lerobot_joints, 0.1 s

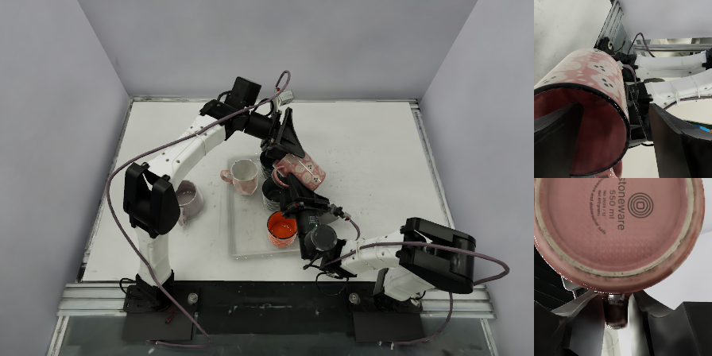R joints 69 83 21 74 62 110, 243 -43 253, 99 11 10, 3 52 -85, 16. L joints -31 113 107 -40 62 -31, 300 -60 286, -18 -92 -35, -34 -28 90, 60. Camera -175 8 962, 51 1 -86, 0 -100 -1
{"right_j1.pos": 68.8, "right_j2.pos": 82.9, "right_j3.pos": 21.0, "right_j4.pos": 73.6, "right_j5.pos": 62.3, "right_j6.pos": 110.3, "right_grip.pos": 19, "left_j1.pos": -31.0, "left_j2.pos": 112.7, "left_j3.pos": 106.6, "left_j4.pos": -40.3, "left_j5.pos": 62.2, "left_j6.pos": -31.4, "left_grip.pos": 72}

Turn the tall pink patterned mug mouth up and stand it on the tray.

{"right_j1.pos": 68.8, "right_j2.pos": 82.9, "right_j3.pos": 21.0, "right_j4.pos": 73.6, "right_j5.pos": 62.3, "right_j6.pos": 110.3, "right_grip.pos": 0, "left_j1.pos": -31.7, "left_j2.pos": 111.8, "left_j3.pos": 105.7, "left_j4.pos": -38.6, "left_j5.pos": 60.8, "left_j6.pos": -32.1, "left_grip.pos": 73}
